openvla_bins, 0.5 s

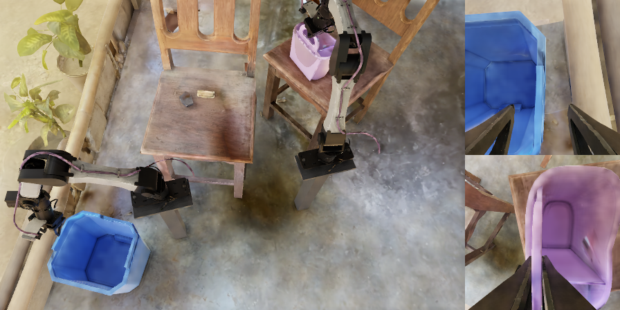R 303 -465 1312, -16 20 97, 87 -44 23, 8. L -702 296 1315, -7 81 58, -97 -19 16, 54. Camera 1166, 0 -45 -89

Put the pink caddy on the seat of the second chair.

128 128 128 129 128 128 118 128 128 128 128 128 128 156
